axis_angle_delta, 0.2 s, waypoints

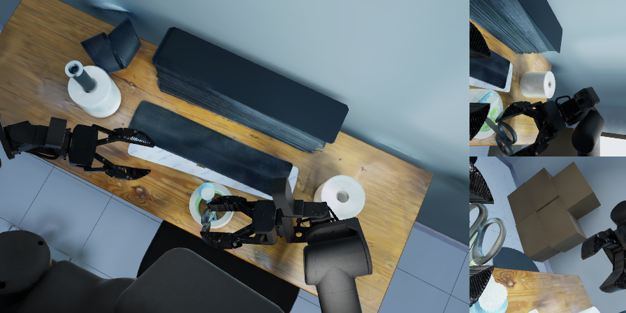R 177 81 148, -40 88 -25, 83 24 -50, 69. L 238 250 217, 32 -89 -34, -94 -34 0, 50. Camera 161 6 1133, 17 9 -98, 44 -90 0

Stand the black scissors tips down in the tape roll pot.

right position: -0.2 0.2 -0.7; rotation: 0.60 0.05 0.80 0.3; gripper: 2.9
left position: 0.0 0.0 0.0
